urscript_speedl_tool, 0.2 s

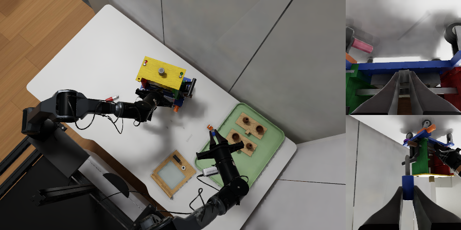R 144 935 134, -21 49 85, -97 1 -25, 14. L -62 1109 346, 24 77 59, -92 0 38, 14. Camera 1191, 0 98 22, 100 0 0

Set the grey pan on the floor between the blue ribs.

speedl(in_tool([0.000, 0.000, 0.000, 0.00, 0.00, 0.00]), a=5) # right
rq_move(255) # right
speedl(in_tool([0.000, -0.001, 0.008, 0.00, 0.00, 0.00]), a=5) # left
rq_move(255) # left
